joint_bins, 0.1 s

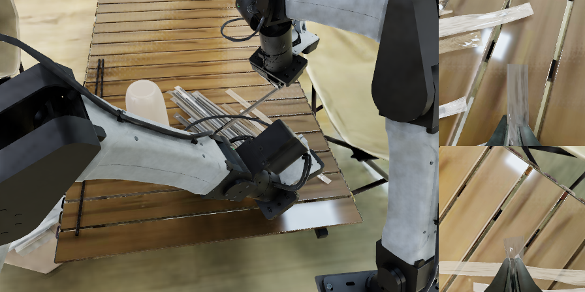R joints 21 121 102 -63 21 70, 433 -210 87, 25 -29 -92, -77 -64 0, 5. L joints -68 123 77 -6 0 1, 197 -181 13, 23 -58 -78, -93 -36 0, 7. Camera -81 2 551, 59 -10 -80, -10 -99 5

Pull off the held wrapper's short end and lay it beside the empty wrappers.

128 128 128 128 128 128 0 128 128 128 128 128 128 14
